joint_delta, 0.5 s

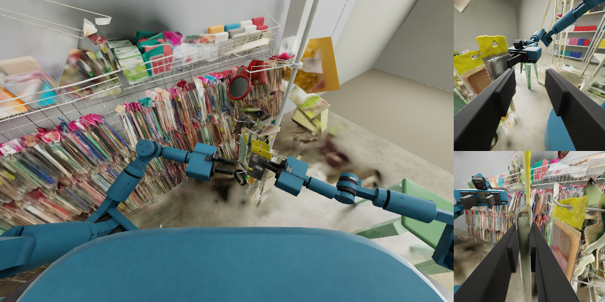R joints 131 -45 13 99 -137 -16 9, 440 -159 741, 52 85 -1, 85 -52 0, 10. L joints -110 -90 125 -102 -81 69 56, 399 -13 771, -18 -97 -15, -98 18 0, 36. Torso joints 37. Base. Camera 63 2 1268, 65 0 -76, -1 -100 0

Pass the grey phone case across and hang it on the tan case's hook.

R494496506487502497496490 L500500500500500500500499 B500500500
